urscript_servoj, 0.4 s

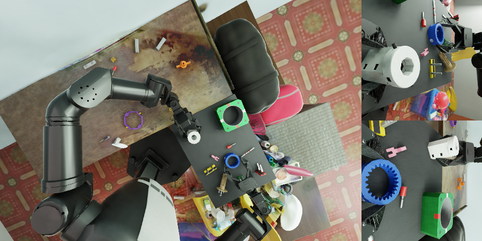R joints 12 -35 -10 -102 -9 7 74, 375 -237 22, 29 82 -50, 95 -33 1, 78. L joints 96 136 52 -89 54 -24 -40, 340 12 25, -27 -83 -49, -95 31 -1, 57. Camera 416 173 819, -8 -7 -99, 66 -75 0
servoj([0.2132, -0.6094, -0.1807, -1.7882, -0.1502, 0.1249, 1.2992]) # right
rq_move(40) # right
servoj([1.6688, 2.3790, 0.9029, -1.5540, 0.9376, -0.4122, -0.6911]) # left
rq_move(99) # left

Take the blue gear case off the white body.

servoj([0.2063, -0.6060, -0.1704, -1.7668, -0.1441, 0.1113, 1.3012]) # right
rq_move(154) # right
servoj([1.6676, 2.3793, 0.8962, -1.5556, 0.9345, -0.4016, -0.6924]) # left
rq_move(213) # left
